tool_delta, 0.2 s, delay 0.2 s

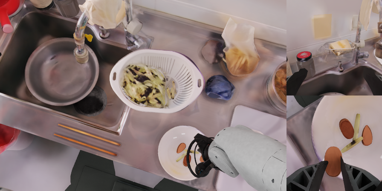R 201 841 41, -1 100 -1, -67 0 74, 23. L -440 656 344, 72 26 64, 66 1 -75, 82. Camera 937, 0 96 28, 100 0 0

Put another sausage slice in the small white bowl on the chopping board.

R482498491500498504493
